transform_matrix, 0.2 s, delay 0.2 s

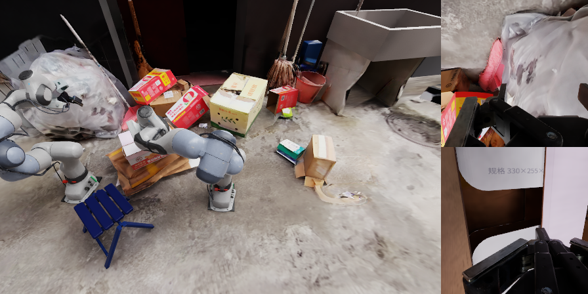R 185 1 328, 46 28 -84, 68 50 54, 0. L 351 536 410, 51 -1 -86, -2 100 -2, 88. Camera -719 -481 1163, 70 2 -71, 5 -100 2
right matrix: -0.577 0.677 0.456 0.185 0.816 0.504 0.284 0.001 -0.038 0.536 -0.843 0.328; gripper: 0.000
left matrix: -0.862 -0.018 0.506 0.351 -0.025 1.000 -0.007 0.536 -0.506 -0.019 -0.862 0.410; gripper: 0.088

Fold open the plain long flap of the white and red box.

right matrix: -0.576 0.654 0.491 0.220 0.817 0.484 0.313 0.043 -0.033 0.581 -0.813 0.248
